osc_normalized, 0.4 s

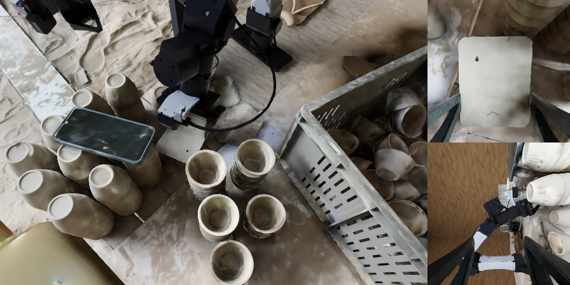R 383 47 207, -5 100 0, -3 0 -100, 68. L 347 303 41, 39 17 -91, 41 -91 1, 92. Camera 513 572 574, -30 -33 -89, -75 67 0

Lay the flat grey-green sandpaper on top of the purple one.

[0.000, 0.000, 0.000, 0.000, 0.000, 0.000, -0.39, -0.156, 0.049, 0.011, -0.002, 0.006, -0.003, -0.81]
